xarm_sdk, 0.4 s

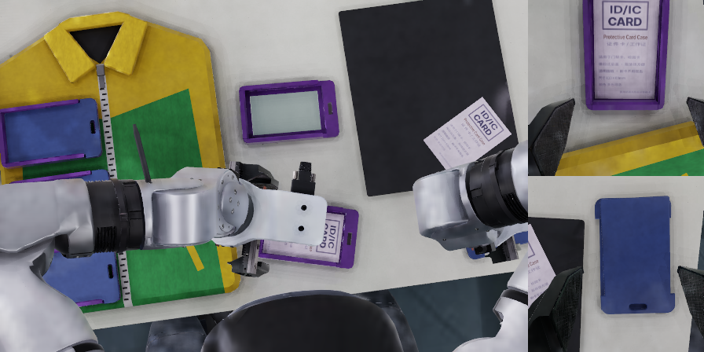R 162 -252 39, 5 -45 -89, -100 -6 -2, 67. L 178 -1 42, -10 -32 -94, -97 25 2, 79. Camera 93 17 987, 15 -2 -99, -14 -99 0
right.set_servo_cartesian([162.4, -252.2, 39.4, -178.6, -26.9, -87.2])
right.set_gripper_position(694)
left.set_servo_cartesian([178.4, -1.1, 41.7, 178.8, -19.4, -104.3])
left.set_gripper_position(816)

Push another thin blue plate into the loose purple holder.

right.set_servo_cartesian([154.3, -259.5, 36.2, -180.3, -27.8, -83.8])
right.set_gripper_position(700)
left.set_servo_cartesian([181.3, -3.9, 40.9, 179.9, -19.3, -105.2])
left.set_gripper_position(830)
